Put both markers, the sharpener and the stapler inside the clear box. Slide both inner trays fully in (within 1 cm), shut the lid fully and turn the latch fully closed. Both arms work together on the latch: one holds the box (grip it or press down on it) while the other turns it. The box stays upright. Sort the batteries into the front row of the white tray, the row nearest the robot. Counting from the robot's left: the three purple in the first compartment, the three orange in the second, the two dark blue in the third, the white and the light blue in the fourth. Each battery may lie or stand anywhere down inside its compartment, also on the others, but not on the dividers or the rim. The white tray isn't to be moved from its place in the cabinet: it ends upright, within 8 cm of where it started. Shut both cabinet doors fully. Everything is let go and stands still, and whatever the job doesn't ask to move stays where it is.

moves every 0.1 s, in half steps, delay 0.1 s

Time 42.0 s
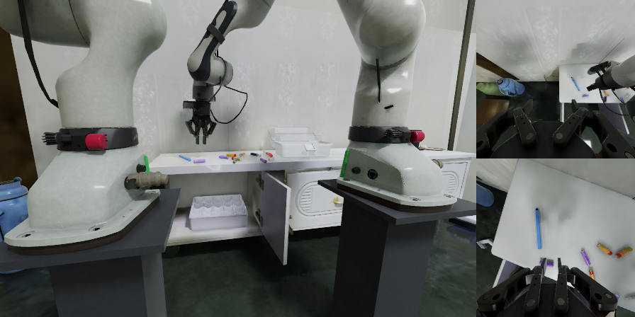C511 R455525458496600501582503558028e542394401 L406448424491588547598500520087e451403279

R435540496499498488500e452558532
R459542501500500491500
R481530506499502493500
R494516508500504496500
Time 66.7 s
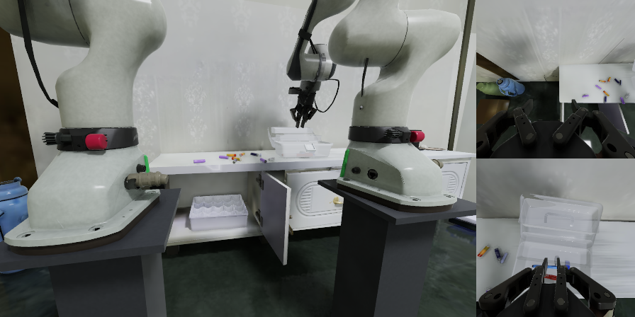C511 R580508500497592538599497515024e585376388 L406448424491588547598500520087e451403279

R507596542497516505500
R510582507496506503500
R508562480
R510552451
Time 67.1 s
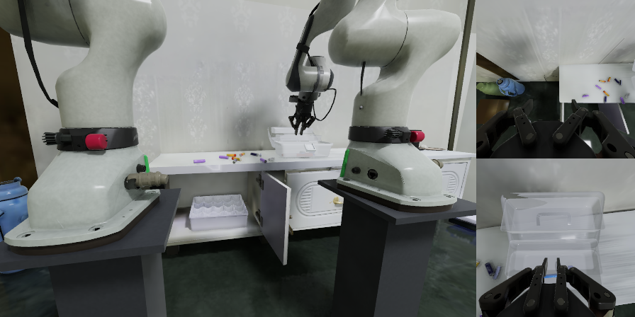C511 R581519503498592538600499508024e586379398 L406448424491588547598500520087e451403279

R508548428
R509548417
R508546414
R508540423
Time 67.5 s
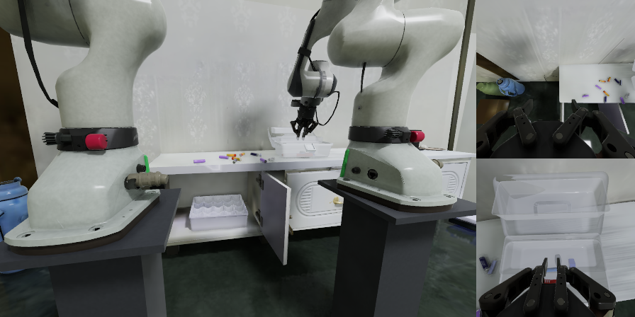C511 R581524494498592539600500507024e587379400 L406448424491588547598500520087e451403279

R508534432
R507528443
R506524449
R504518462
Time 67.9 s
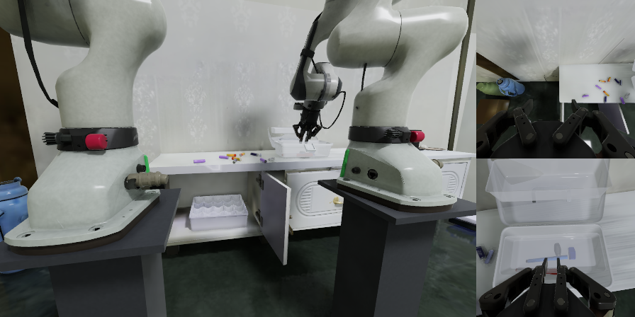C511 R582528487498592538600500506024e589379399 L406448424491588547598500520087e451403279

R501514471
R500510482
R498508486
R498508486498494499500
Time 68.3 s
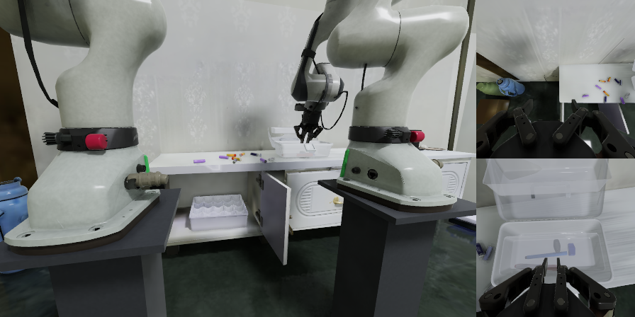C511 R583528485498592538600500506024e589379399 L406448424491588547598500520087e451403279

R498508486498494499500
R498508486
R500508487
R500506491
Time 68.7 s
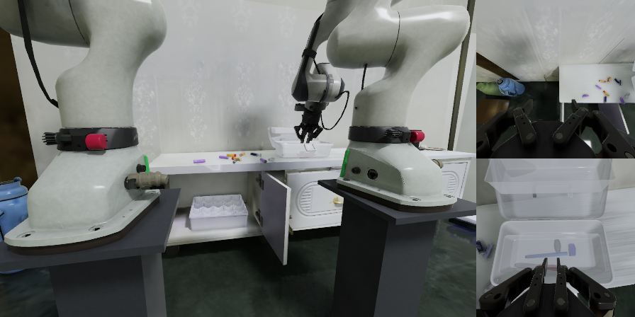C511 R583529484498592538600499508024e589379399 L406448424491588547598500520087e451403279

R500504496
hold
hold
hold
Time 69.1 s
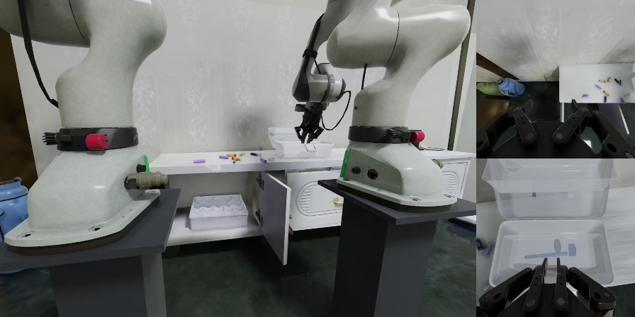C511 R583529483497593538600499508024e590379399 L406448424491588547598500520087e451403279

R499480506 L500500500500500500460
R497458510 L500500500500500500460
R500452513 L500500500500500500460
R510448516499506497500 L500500500500500500460
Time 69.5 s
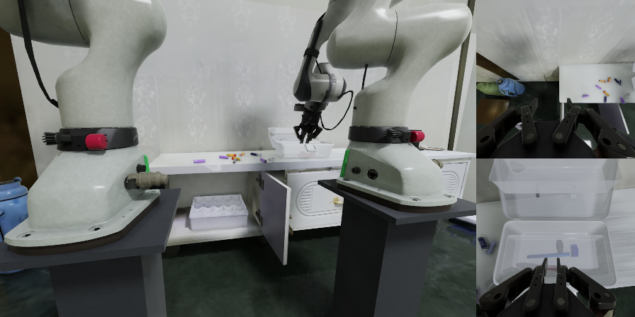C511 R580528483495593538599501511024e590379398 L406448424491588547598500520054e451403279

R515450519500506496500 L500500500500500500460
R510454523500506496500 L500500500500500500460
R506456528499506497500 L500500500500500500471
R504456531 L500500500500500500486
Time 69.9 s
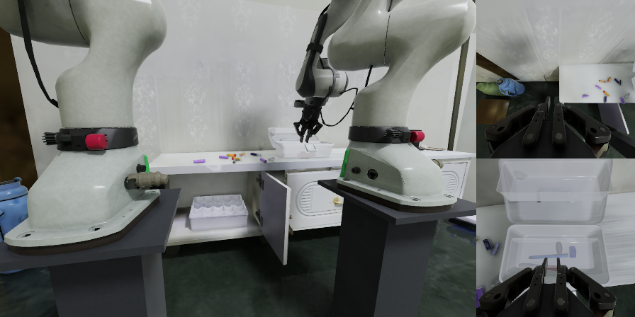C511 R581524485496593537599500511024e590377393 L406448424491588547598500520005e451403279

R507452539 L500500500500500500495
R504448545
R496420577 L522514523497504501500
R493394605 L544530545493508501500
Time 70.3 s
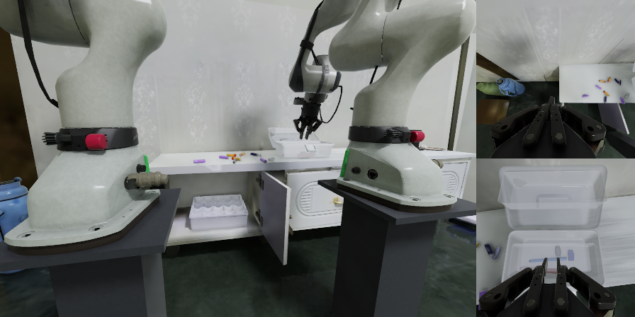C511 R582520489497593536600500510024e587376391 L406448424491588547598500519000e451402280

R493392614 L579552579490512502500
R494400612 L605572606487512503500
R497426593 L623586620486512502500
R498448578 L627592624483512502500
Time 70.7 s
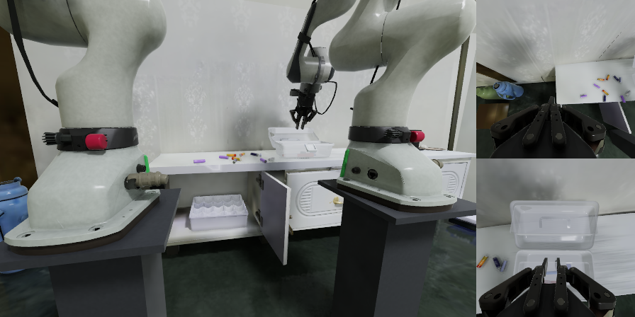C511 R581507504498593537599498510024e586376390 L418455435490589544599505513000e448394288

R494466594501506503500 L630588623485512503500
R487478617499504506500 L631582622486512502500
R480496634499504511500e609546603 L634582619490512502500
R477514641498504512500e607560620 L637582614491512500500
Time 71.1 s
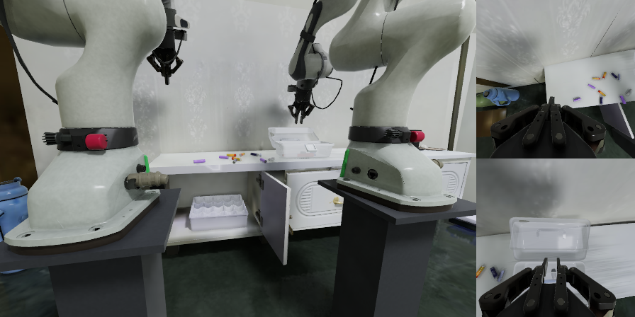C511 R582501515502592538599493510024e591378394 L437468451489591539599510505000e445381308

R475544622497504514500 L638584607496512500500
R478568599498504512500 L638582603499512502500
R481566551497504510500 L636582599504514502500
R482554513496504507500 L636582595506516501500
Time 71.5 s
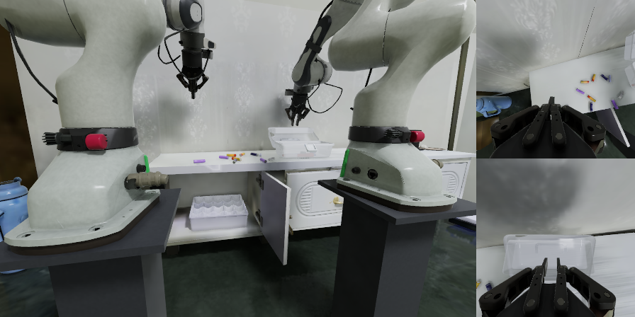C511 R581509527499593537599497510024e602384406 L459479464491591540599511497000e446375330

R489530478500504504500 L639580588508518497500
R495512457502506501500 L643578581512520495500
R500510430503506499500 L640570570514520491500
R508506410503506499500 L635564561514520487500
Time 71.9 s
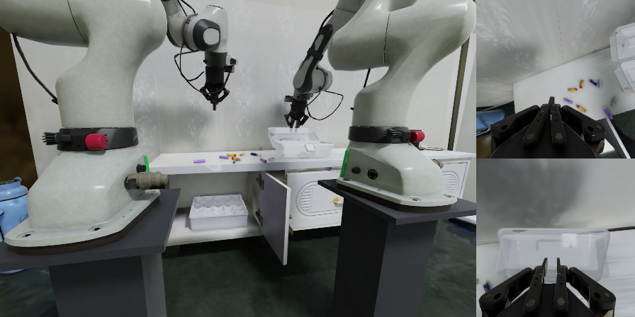C511 R578515522495593536599501511024e604386408 L480490475494588546598513487000e445375350

R517506394502506496500 L628556548513522484500
R518510383500508496500 L625550542514522482500
R517508385500508496500 L623544532514524482500
R517506389500508496500 L625542524516526481500
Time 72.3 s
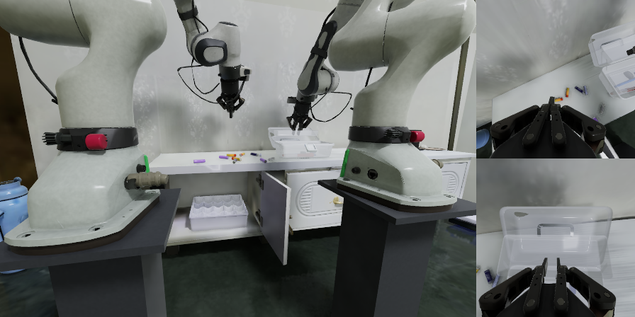C511 R580518508495593537599501512024e601382402 L497497481505584554597509476000e442378367

R516502404500508496500 L624538517516526481500
R516500421500508496500 L621536513515526481500
R516496438502506496500 L618532511512528481500
R515494449502506496500 L613530511512530481500
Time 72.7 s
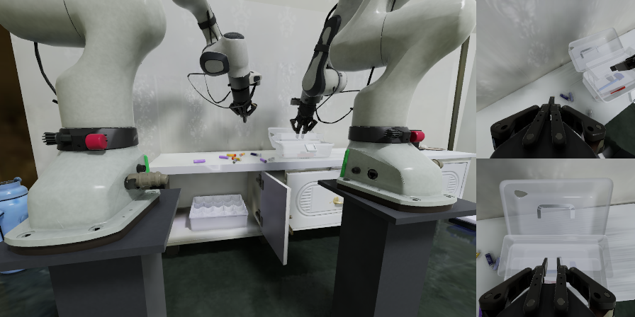C511 R580521495495593536599501511024e598379397 L514502483519578560593505464000e442383379

R515492458502506496500 L600530511509528482500
R517492464503506495500 L592530509506524483500
R516490477503506495500 L567524505502518488500
R515488488504506493500 L546516502500510491500
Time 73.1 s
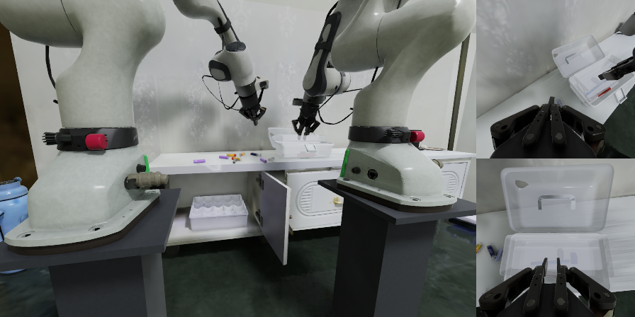C511 R580522488494593536599502510024e596378394 L525505485530573562588503453000e443388386

R514484498504504493500 L529508497498506495500
R513484505503504495500 L519504494498504495500
R512484506503506495500 L516500490498504495500
R514484507503506495500 L514502489498504495500
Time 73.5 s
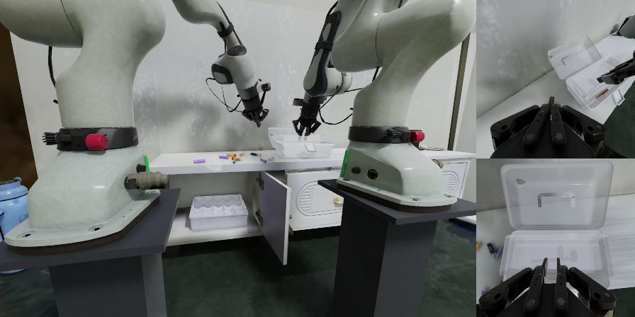C511 R580522487495593536599502510024e595377393 L527506486532572561588502452000e444390389

R514486507503504495500 L512502490
R509488505503502495500 L508504493
R503492504 L504504497
R499496502
